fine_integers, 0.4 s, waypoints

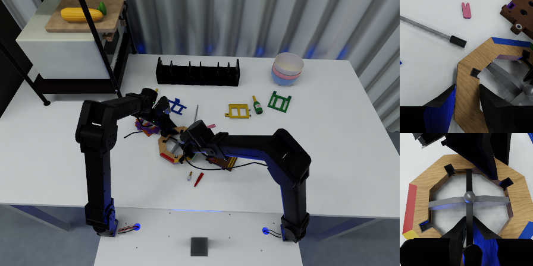R 314 69 29, 38 54 -75, 81 -59 -2, 8. L 399 117 27, 4 -65 -75, -95 -27 18, 31. Camera -171 4 853, 56 1 -83, 2 -100 1
31364,6934,2887,-23739,-11982,-8862,766,39948,11657,2740,20605,-14541,5944,3107

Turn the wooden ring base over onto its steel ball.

31342,6912,2862,-23543,-12453,-8863,2252,39923,11646,2741,20546,-14628,5967,0
